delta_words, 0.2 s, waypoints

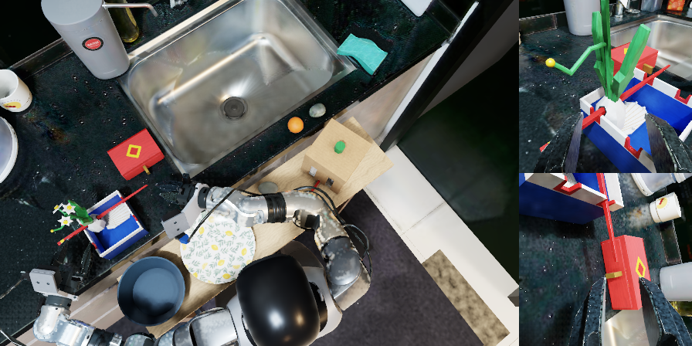R -226 983 272, -91 35 24, -17 -83 54, 26. L -399 963 140, 14 15 98, 99 -3 -13, 49. Camera 1070, 0 95 30, 100 0 0

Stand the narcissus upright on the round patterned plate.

R left 13 up 1 away 3 tipaway 6 ccw 4 tipright 3 close 1 L up 5 tipleft 1 close 1
